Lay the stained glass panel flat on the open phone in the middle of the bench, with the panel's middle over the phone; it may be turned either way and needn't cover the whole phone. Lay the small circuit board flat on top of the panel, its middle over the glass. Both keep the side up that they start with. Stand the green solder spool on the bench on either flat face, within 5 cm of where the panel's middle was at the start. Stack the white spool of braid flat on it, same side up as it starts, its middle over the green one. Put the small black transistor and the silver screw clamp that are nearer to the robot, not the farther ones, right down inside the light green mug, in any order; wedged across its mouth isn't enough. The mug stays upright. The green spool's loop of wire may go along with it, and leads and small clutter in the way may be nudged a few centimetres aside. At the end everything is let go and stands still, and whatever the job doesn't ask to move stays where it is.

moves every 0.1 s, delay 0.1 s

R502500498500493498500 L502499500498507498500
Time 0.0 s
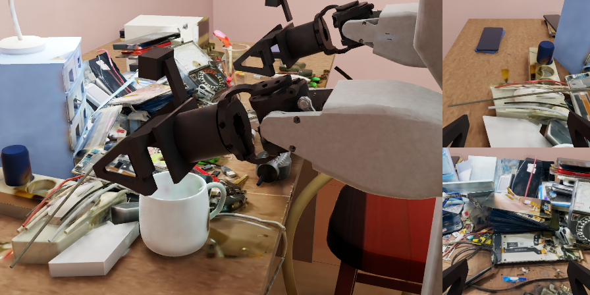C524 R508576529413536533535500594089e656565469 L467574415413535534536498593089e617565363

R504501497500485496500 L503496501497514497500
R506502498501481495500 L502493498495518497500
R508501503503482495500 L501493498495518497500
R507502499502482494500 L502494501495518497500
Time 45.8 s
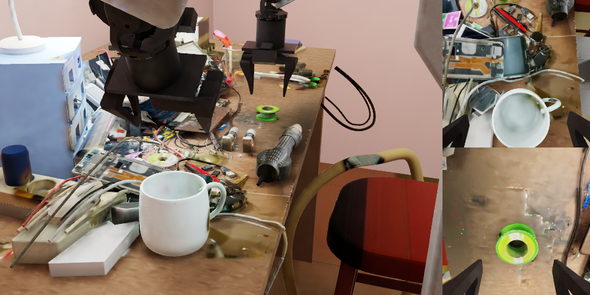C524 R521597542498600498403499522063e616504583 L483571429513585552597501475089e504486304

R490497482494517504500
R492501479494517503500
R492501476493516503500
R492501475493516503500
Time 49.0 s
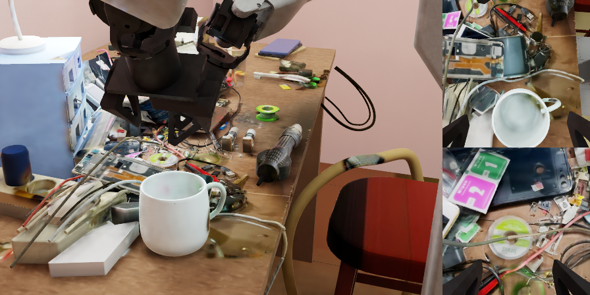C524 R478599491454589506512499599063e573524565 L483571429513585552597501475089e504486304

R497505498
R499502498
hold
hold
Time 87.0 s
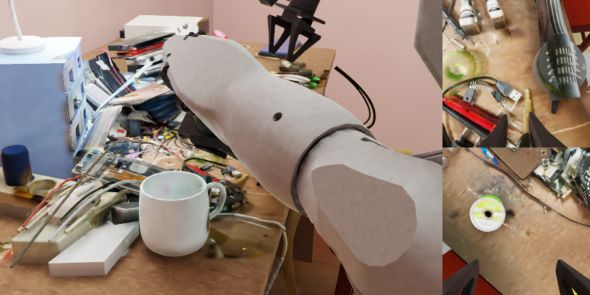C524 R530583561461590481457500590069e643478584 L503600471526581552590499457019e539562346

L492498497e469479485
L492498497e469478486
L492498497e469477488
L492497497e469476489
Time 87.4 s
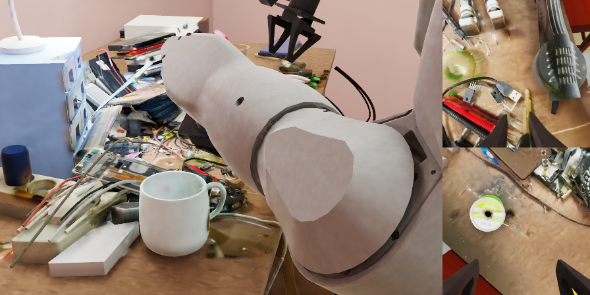C524 R530583561461590481457500590069e643478584 L503600471526581552590499456019e527555341

L492497498e470475491
L491496499e470474493
L491496499e470473494
L491495499e471472496
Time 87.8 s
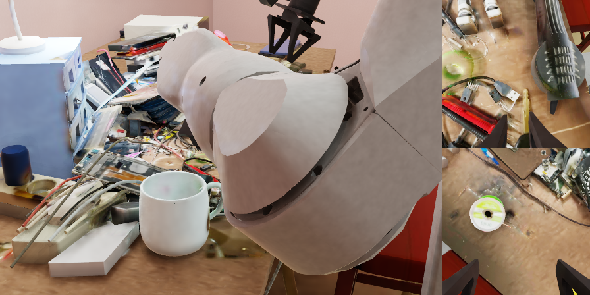C524 R530583561461590481457500590069e643478584 L504600470526581552590498457019e516545337

L491495499e471472497
L491495500e472471499
L491494501e472471501
L491493502e473471502
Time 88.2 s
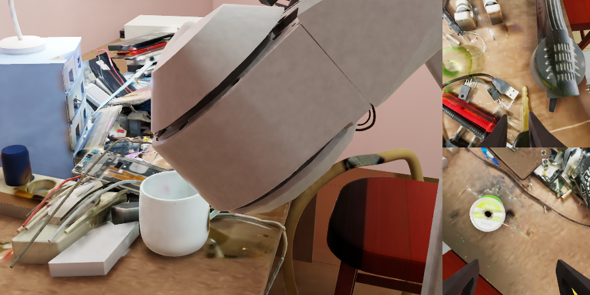C524 R530583561461590481457500590069e643478584 L504601470526582551590498457019e505535337

L491493502e474470504
L491493503e475470505
L491493503e475469507
L492493504e476469509
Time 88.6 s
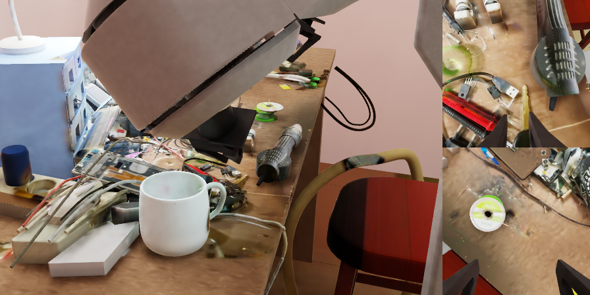C524 R530583561461590481457500590069e643478584 L503601469526582551590498457019e496524338

L493493504e477468510
L493492505e477468512
L494492506e478468514
L494492506e484476512
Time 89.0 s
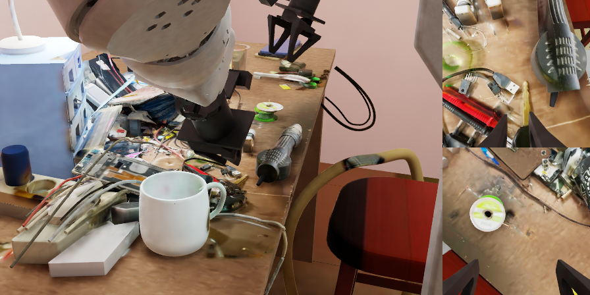C524 R530583561461590481457500590069e643478584 L503601468526582551591498458019e488513341

L494492506
L495494506
L500499502
L502500501
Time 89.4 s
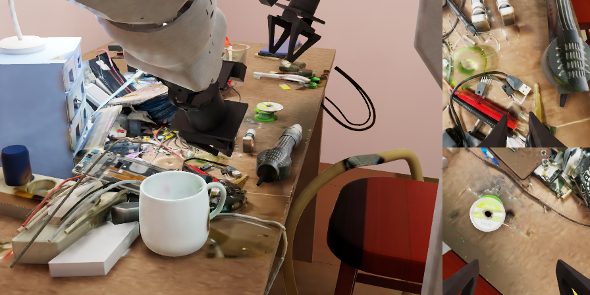C524 R530583561461590481457500590069e643478584 L500598470524582552590501457019e484507344

L502500502
L501500502
hold
hold
hold
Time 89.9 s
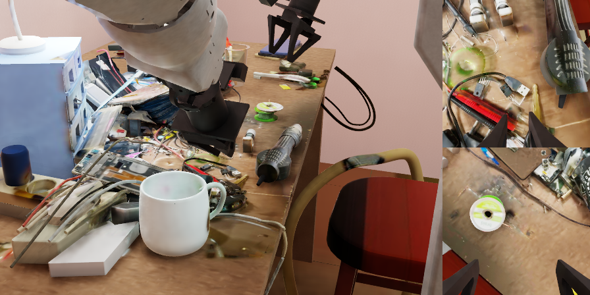C524 R530583561461590481457500590069e643478584 L500599470524582552590500457019e484508344

hold
L501501501496494501495
L501503500492487501495
L504504499491485501500e514528497
L506504501491486500500e519535497
L505508497489484501500e520536498
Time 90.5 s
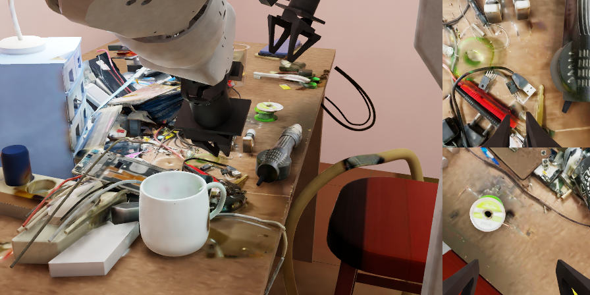C524 R530583561461590481457500590069e643478584 L499599471514587548596499472015e486513344

L508511495488483499500e518533503
L511510497490485499500
L510508499490486499500
L508506500490486500500
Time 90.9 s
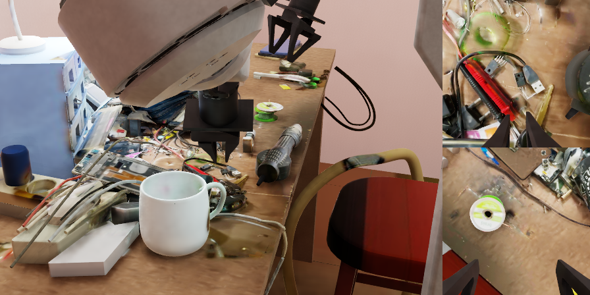C524 R530583561461590481457500590069e643478584 L499602470503593537600498497015e492523345

L504502501490487501500
L494497507493489503500
L496500507495491502500
L499506503497495501500
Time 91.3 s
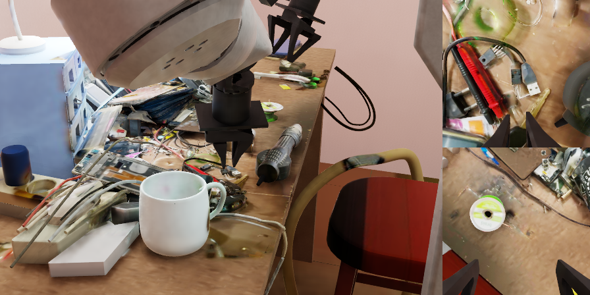C524 R530583561461590481457500590069e643478584 L501603471496597525599500516015e489523353

L503509501e497498507
L502510499e495495505
L498507501
L493498505
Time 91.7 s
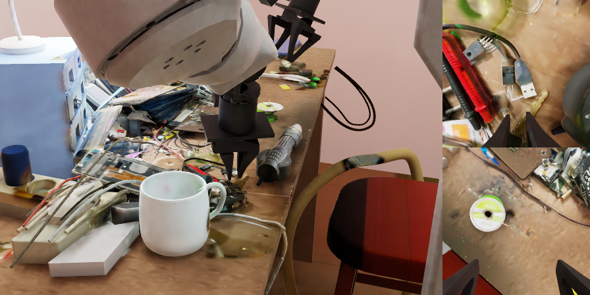C524 R530583561461590481457500590069e643478584 L503609469497598521598499518015e488524355

L496498503
L498499501
L498499501
hold
hold
L498499501
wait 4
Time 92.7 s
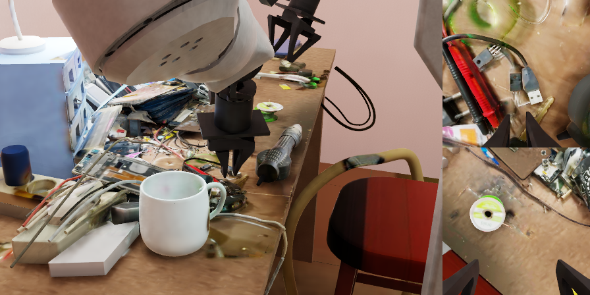C524 R530583561461590481457500590069e643478584 L502608470496597522598500519015e488524356

hold
L499502501
L498505502
L497506503
L498506503
L499506503
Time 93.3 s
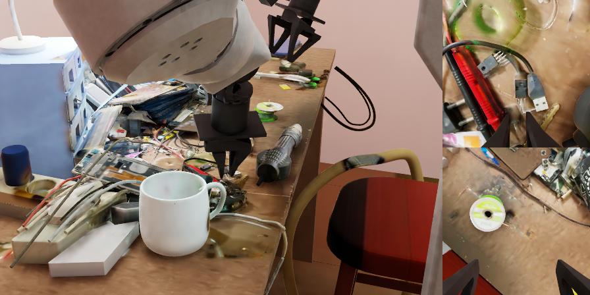C524 R530583561461590481457500590069e643478584 L500609472496597522598500519015e488524357

L500506504
L501505503
L502504502
L502503502500501499508
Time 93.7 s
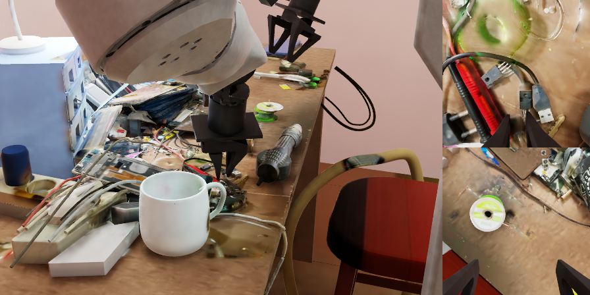C524 R530583561461590481457500590069e643478584 L499610474495597523598500519015e488524359

L501502503500500499508
L500501505499500500505
L500502506
L500502505
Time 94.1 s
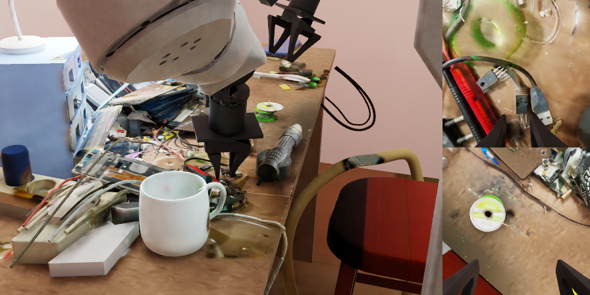C524 R530583561461590481457500590069e643478584 L499611475496597522598500518022e487525360

L499502505
L499502505
L499502504
L499503504
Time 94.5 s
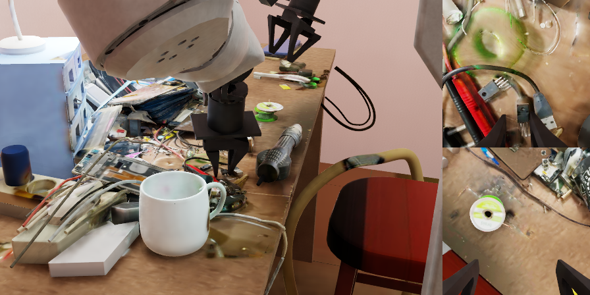C524 R530583561461590481457500590069e643478584 L499611477496598522598500518022e487525362

L499503504
L499503502
L500502502
hold
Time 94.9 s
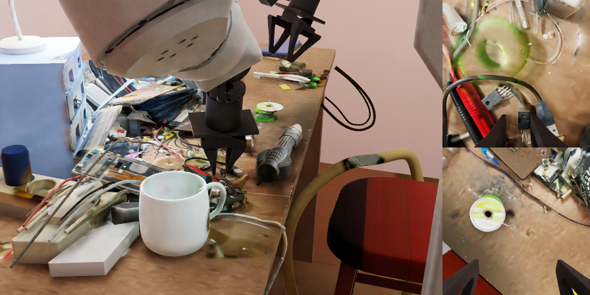C524 R530583561461590481457500590069e643478584 L498611478496597522598500518022e487525364

hold
L501502499
L501502499
hold
L501501497
L501502495
L501502496
L501502497
L502501497500500500478
L502501497500500500478
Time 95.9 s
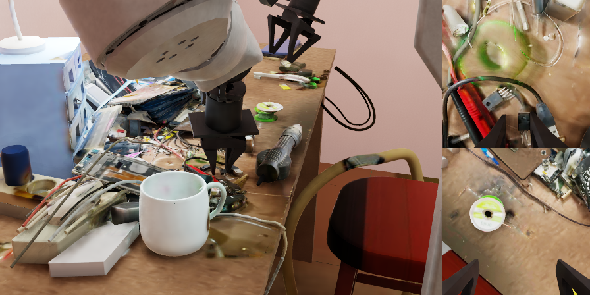C524 R530583561461590481457500590069e643478584 L497611478495597523598501518016e487525364

L503502497500500499491
L504502497499500499491
L504502497499500499491
L504502498
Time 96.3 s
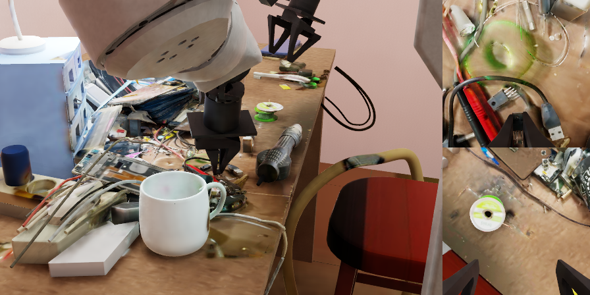C524 R530583561461590481457500590069e643478584 L497611478494597523598502519009e487525363

L504502498
L504496498501501498491
L503490497501502499491
L501481497503506500491
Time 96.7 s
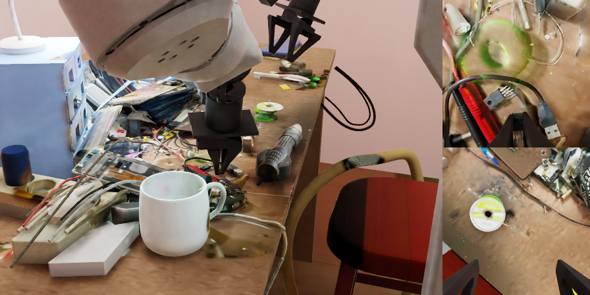C524 R530583561461590481457500590069e643478584 L499610478496597524598500518009e487524362

L498476497505508501491
L494471498506508502491
L493471498507507502491
L496481499504504501491
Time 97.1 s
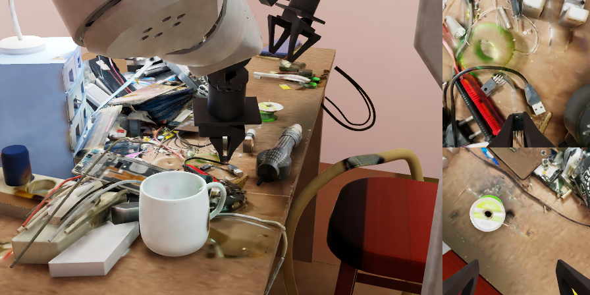C524 R530583561461590481457500590069e643478584 L500602477498595531600499507009e485519358

L498493497
L499499499
L502500499
L502500499
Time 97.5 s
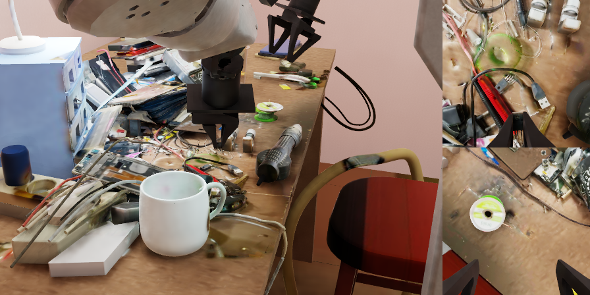C524 R530583561461590481457500590069e643478584 L497598477497594533600501505009e483514356

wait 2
L497489493500505499491
L493478487501510500491
L484472481501511502491
L476467481502510503491e497473474
L482473478500510502491e501479473
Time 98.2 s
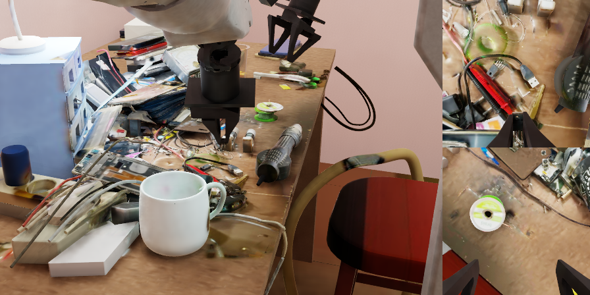C524 R530583561461590481457500590069e643478584 L498592471505594533600498491009e481507351

L487482472499509502491
L493492465496508501491
L490490468496507502491e506487474
L487489469496506503491e509493473
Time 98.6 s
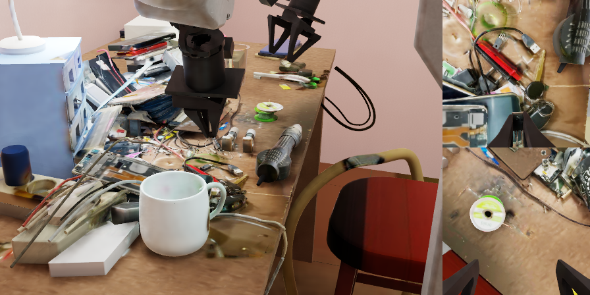C524 R530583561461590481457500590069e643478584 L494586460508595530597499477009e481499342

L488493468496505503491
L496500462495505500491
L493496466496506501491e510491475
L489495468495507503491e512496477
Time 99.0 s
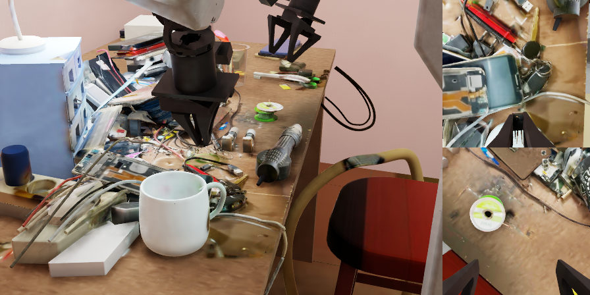C524 R530583561461590481457500590069e643478584 L492585447509597522595498468009e484494333

L487497468494506504491
L492501469493506503491
L493501474493506504491e507500489
L492499481494505505491
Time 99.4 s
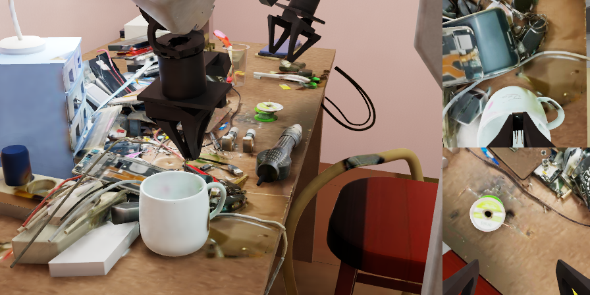C524 R530583561461590481457500590069e643478584 L488584434507599513591499459009e488492326

L495500490496502502491
L499501490496502501491
L495500491497502502491e506509494
L495501490497502502491e508511493
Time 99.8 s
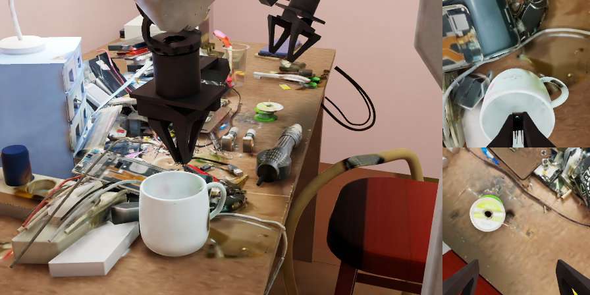C524 R530583561461590481457500590069e643478584 L485584430503600507589500454009e489492324

L499504489497501501491
L502505488496501500491
L497501492497502502491
L495500493497502502491e507511495
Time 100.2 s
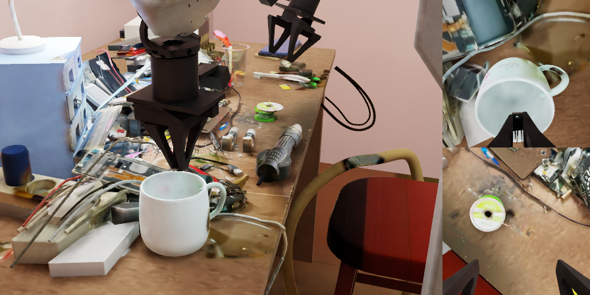C524 R530583561461590481457500590069e643478584 L485585426502600503588499452009e490494323

L495498496498501502491e509515494
L498501497
L507507493
L504503496
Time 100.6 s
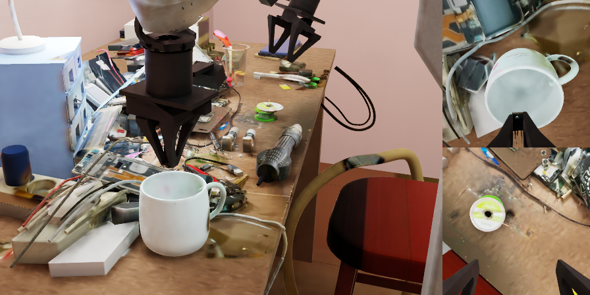C524 R530583561461590481457500590069e643478584 L483584425499600501587501451009e492497322

hold
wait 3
L497500500
L494502501
L495503501
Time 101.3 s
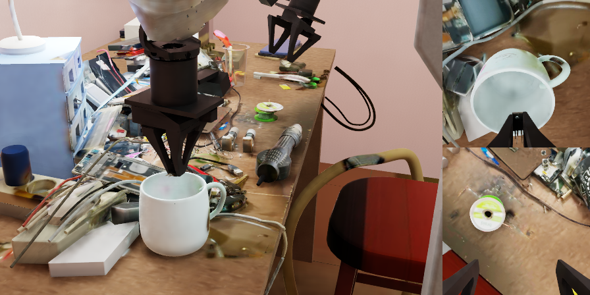C524 R530583561461590481457500590069e643478584 L484586424500600500587500451009e492498322

L497503501e508516497
L500514501e511525498
L501526500e512529499
L510531494498501497491
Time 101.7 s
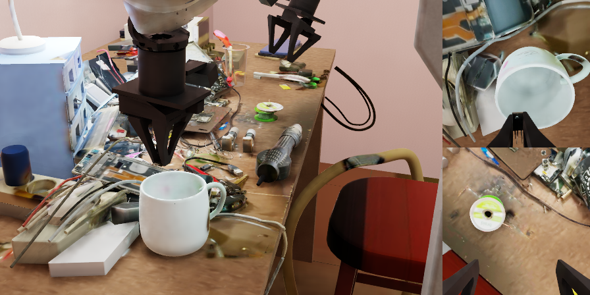C524 R530583561461590481457500590069e643478584 L479585426497600502587504452009e493501322

L509525496
L502516502
L497511504e508517501
L499508502e510517499
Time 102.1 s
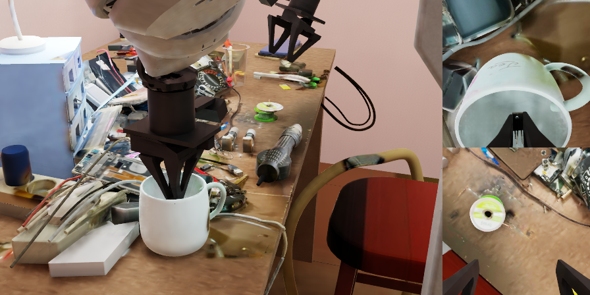C524 R530583561461590481457500590069e643478584 L482594424500600499587500451009e496508322

L504512499
L509516496
L503512499
L501508501
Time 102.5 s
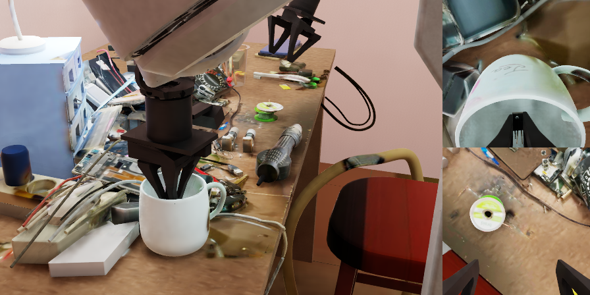C524 R530583561461590481457500590069e643478584 L483598424500600499587499451009e498512322

L500507502e506510500
L500507502e507511500
L502508500
L507509498
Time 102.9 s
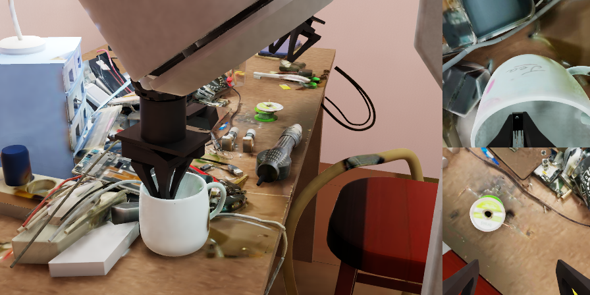C524 R530583561461590481457500590069e643478584 L480598425498600500587502451009e499514322

L503504500
L501502501
L500502501
hold
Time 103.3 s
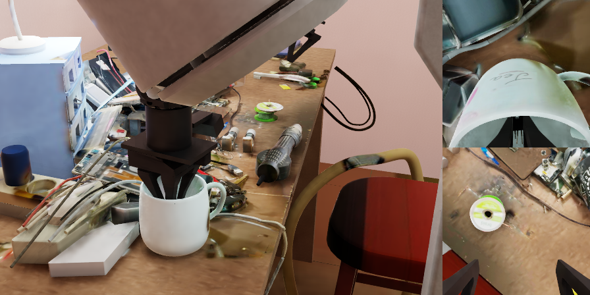C524 R530583561461590481457500590069e643478584 L482600424500600500587500451009e500515322

hold
hold
hold
L501500500501500500514
L501500500500500500506
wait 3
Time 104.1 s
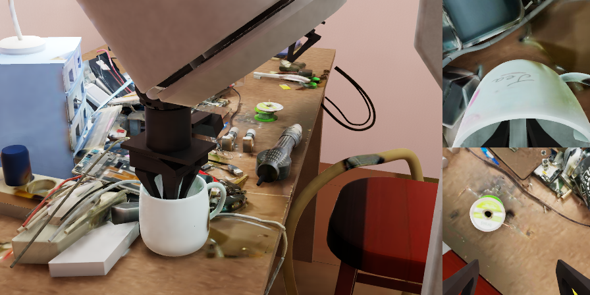C524 R530583561461590481457500590069e643478584 L482600425500600500587500451015e500515322

hold
hold
L500481500
L500463500
L499453504502500501512
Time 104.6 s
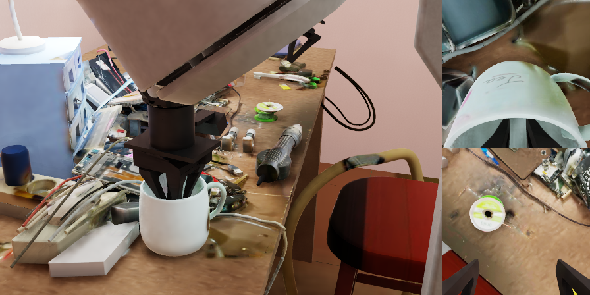C524 R530583561461590481457500590069e643478584 L484598424502600499587497450015e500514322

L494452507504498502512
L503471514509496497507
L509488521514495493500
L516502523515496491500
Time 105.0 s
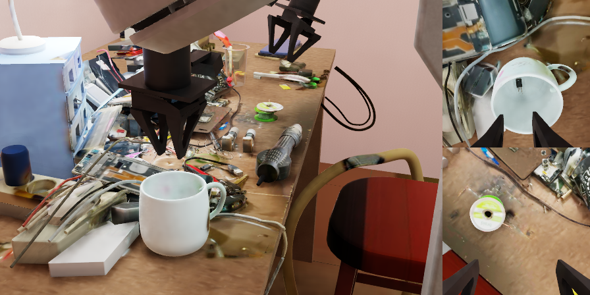C524 R530583561461590481457500590069e643478584 L482580430501599510588503454026e499510319

L520508522514496490500
L517506526515495491500
L514504527515495492500
L516506528512496493500
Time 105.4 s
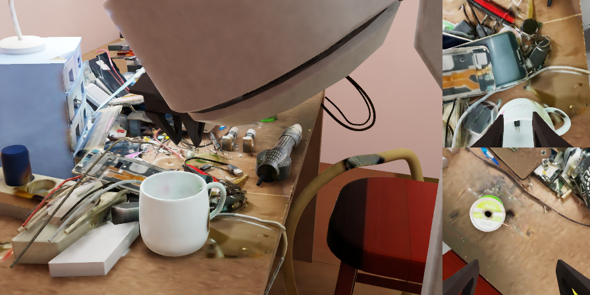C524 R530583561461590481457500590069e643478584 L488581440512594532592502460026e504517318

L516507529510496494500
L515507532506497496500
L515507532503498498500e493515523
L513507533501497499500e491514526
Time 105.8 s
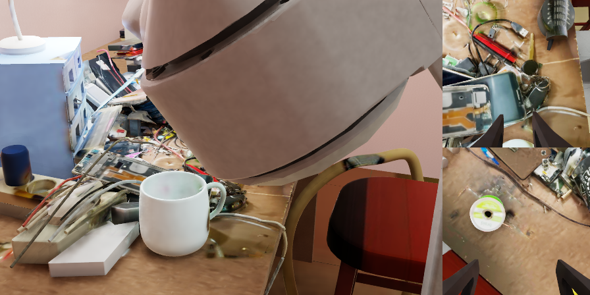C524 R530583561461590481457500590069e643478584 L493584452516589543594500465026e507525322

L509503533
L507504534501497501500
L510506534501497500500
L512507533502498500500
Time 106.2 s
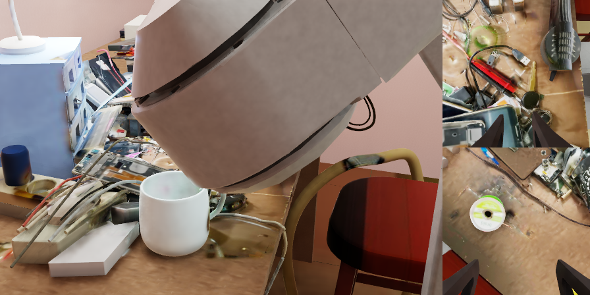C524 R530583561461590481457500590069e643478584 L497586464514588544595500469026e504531332

L513509532501498499500e495513527
L512509532501497499500e494511528
L512508531
L507503534502497501500
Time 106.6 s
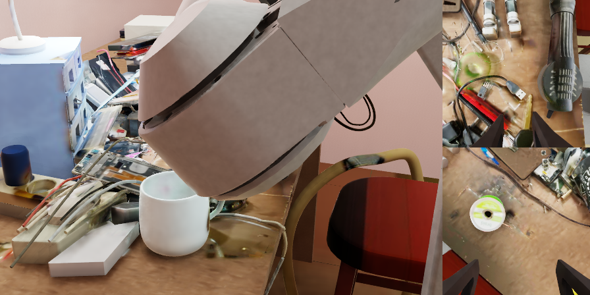C524 R530583561461590481457500590069e643478584 L503591476515588546596499472026e504537343

L509505533501497500500
L511506534501497499500e488500530
L514509531
L502500521
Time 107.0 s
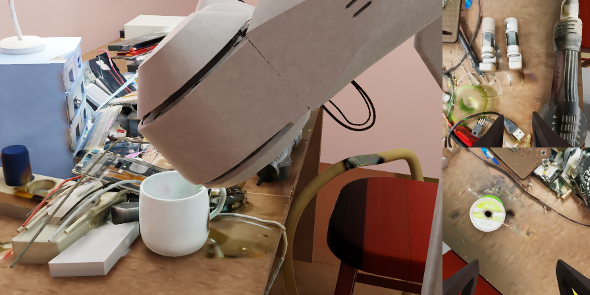C524 R530583561461590481457500590069e643478584 L508594488514587547597498476026e502541353

L499500519502498502500
L503507516
L506509517500498499500e494498517
L509506511e489492513
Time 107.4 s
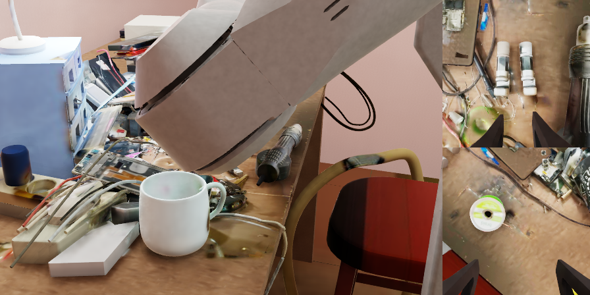C524 R530583561461590481457500590069e643478584 L507595496510586549598501479026e500541360

L503504508
L491501510502499503500
L494507507
L500506506e490490508
